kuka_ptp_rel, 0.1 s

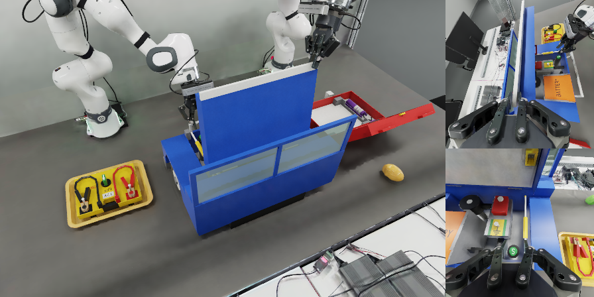R joints 16 -4 27 -135 -41 147 73, 450 -161 265, 52 -1 -85, 4 -100 4, 41. L joints -63 13 47 -80 -32 115 77, 637 179 550, 32 -46 -83, -95 -10 -31, 15. Camera 1335 -459 1077, -64 29 -71, 41 91 0

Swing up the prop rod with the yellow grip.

R: PTP_REL {A1 -0.48, A2 0.66, A3 -0.44, A4 0.64, A5 0.91, A6 -0.02, A7 -1.32}
R: GRIP(41.8)
L: GRIP(0.0)
